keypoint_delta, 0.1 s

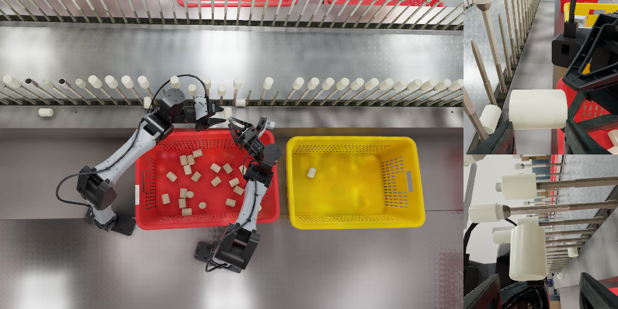R 57 922 268, -68 3 74, -2 100 -5, 56. L 18 916 296, 96 27 11, 11 -2 -99, 36. Camera 1081, 6 98 17, 100 -6 0

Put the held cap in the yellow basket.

R492490513504494503504503505 L500500500499500505500500495
